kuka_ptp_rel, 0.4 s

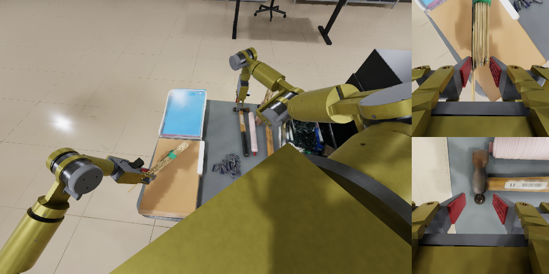R joints -51 72 -101 50 16 -81 -57, 575 -649 60, 12 -8 -99, -79 59 -15, 50. L joints -116 -104 150 -88 -21 88 8, 427 -23 144, 10 -40 -91, -97 -26 1, 33. Torso joints 295. Base. Head -35 54. Camera 51 -38 823, 47 -34 -81, -58 -81 0

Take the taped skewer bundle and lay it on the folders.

R: PTP_REL {A1 -0.02, A2 0.01, A3 0.14, A4 0.15, A5 0.00, A6 0.02, A7 -0.09}
R: GRIP(50.7)
L: PTP_REL {A1 0.36, A2 0.00, A3 0.18, A4 -0.29, A5 0.93, A6 0.06, A7 -0.11}
L: GRIP(0.0)
